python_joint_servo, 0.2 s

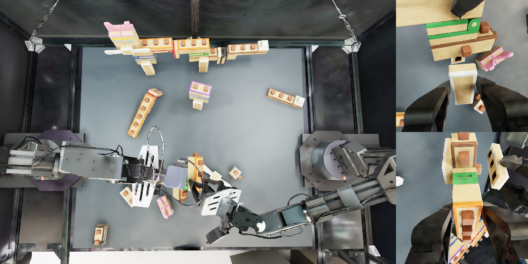R joints 26 6 25 -64 47 -16, -60 -7 163, 38 68 -63, -4 69 72, 31. L joints -5 -6 24 -7 55 4, -55 97 156, -17 -32 -93, -99 9 15, 31. Camera 0 0 850, 11 -2 -99, 0 -100 2
right.servo_j([0.456, 0.101, 0.433, -1.113, 0.824, -0.279])
right.gripper.move(0.031)
left.servo_j([-0.091, -0.106, 0.423, -0.129, 0.957, 0.064])
left.gripper.move(0.031)

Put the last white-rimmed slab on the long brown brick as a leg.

right.servo_j([0.436, 0.095, 0.433, -1.105, 0.794, -0.212])
right.gripper.move(0.000)
left.gripper.move(0.000)
